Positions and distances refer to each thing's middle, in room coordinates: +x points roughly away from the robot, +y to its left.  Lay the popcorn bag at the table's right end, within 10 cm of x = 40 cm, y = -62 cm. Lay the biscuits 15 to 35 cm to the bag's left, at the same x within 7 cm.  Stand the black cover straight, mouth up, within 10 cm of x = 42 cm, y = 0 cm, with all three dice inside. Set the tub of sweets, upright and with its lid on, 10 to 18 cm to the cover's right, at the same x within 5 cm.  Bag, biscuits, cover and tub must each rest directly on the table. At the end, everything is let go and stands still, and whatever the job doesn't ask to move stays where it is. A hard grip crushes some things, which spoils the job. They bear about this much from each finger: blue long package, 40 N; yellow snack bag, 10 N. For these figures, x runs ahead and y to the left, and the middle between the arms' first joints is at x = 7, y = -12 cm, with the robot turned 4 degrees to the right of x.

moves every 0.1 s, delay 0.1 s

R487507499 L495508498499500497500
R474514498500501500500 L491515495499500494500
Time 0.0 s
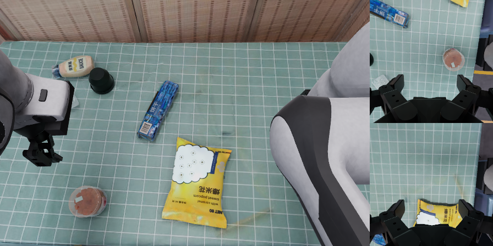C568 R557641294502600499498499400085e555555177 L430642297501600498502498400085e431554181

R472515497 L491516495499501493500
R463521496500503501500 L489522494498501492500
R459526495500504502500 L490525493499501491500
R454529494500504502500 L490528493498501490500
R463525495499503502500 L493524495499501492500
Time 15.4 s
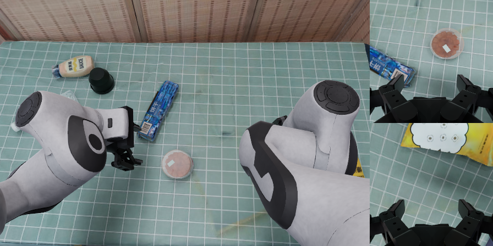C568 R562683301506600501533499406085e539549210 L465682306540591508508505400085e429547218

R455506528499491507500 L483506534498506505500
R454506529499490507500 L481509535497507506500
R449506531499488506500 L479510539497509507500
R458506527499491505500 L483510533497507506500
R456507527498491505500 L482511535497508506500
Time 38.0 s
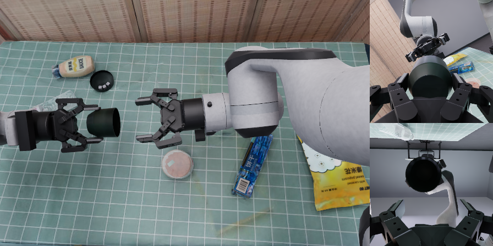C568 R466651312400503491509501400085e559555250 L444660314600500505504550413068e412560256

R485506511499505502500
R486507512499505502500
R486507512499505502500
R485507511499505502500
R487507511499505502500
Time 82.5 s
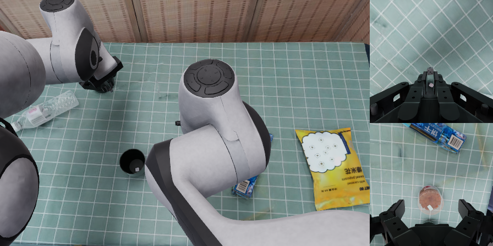C568 R507665298500600500505500400085e552548203 L436687354501600499428500430010e438558257

L515484439
L515484440
L516484440
L517484441
L517485441
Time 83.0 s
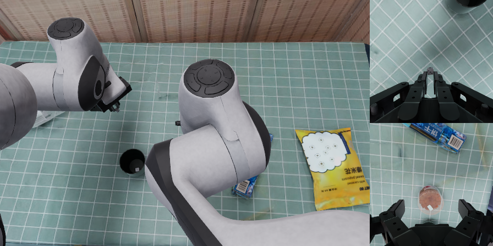C568 R507665298500600500505500400085e552548203 L444687335500600498429499430010e436552244

L518485442
L517486442
L517486442
L517487442
L515488445
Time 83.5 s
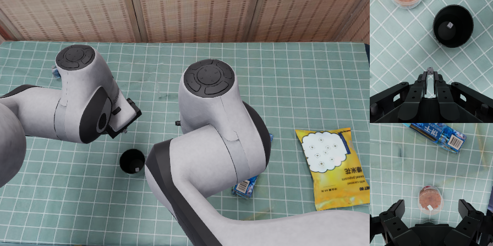C568 R507665298500600500505500400085e552548203 L451687319501600498429499430010e434549233

L513489450
L510489457
L506494466503500501490
L504498473503500501490
L502501478
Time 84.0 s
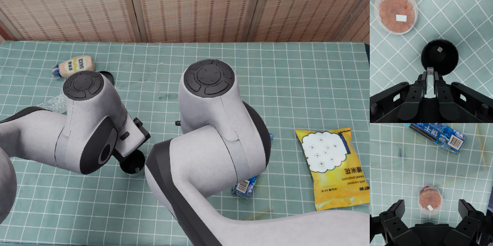C568 R507665298500600500505500400085e552548203 L456687306501600498429499430010e431547223

L501501481
L501500483
L501500485
L501500486
L501500486
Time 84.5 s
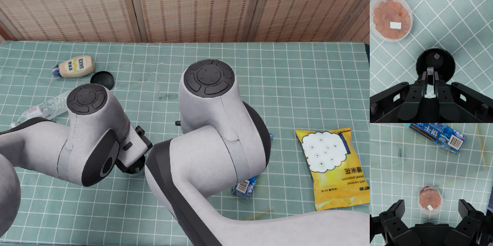C568 R507665298500600500505500400085e552548203 L457689302501600499429500430010e431547222

L501500487
L500498489
L499497491
L499496493
L499495493
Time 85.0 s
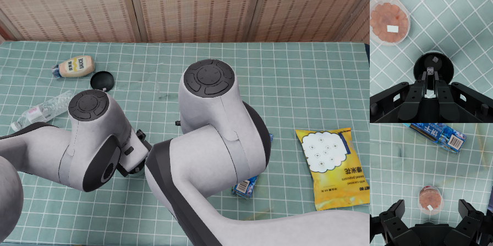C568 R507665298500600500505500400085e552548203 L458691300501600499429500430010e431547222

L499495493
L499495493
L499495494
L499495495
L499494496
L499495498
